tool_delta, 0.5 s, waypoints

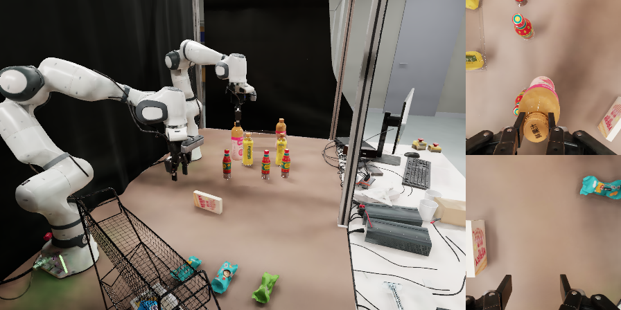R -217 534 1049, -1 100 0, -51 -1 -86, 60. L 27 445 1488, 0 100 0, -1 0 -100, 30. Camera 805, 0 39 92, 100 0 0

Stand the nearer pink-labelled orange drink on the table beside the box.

R500499500501500500501 L501590605500500500470
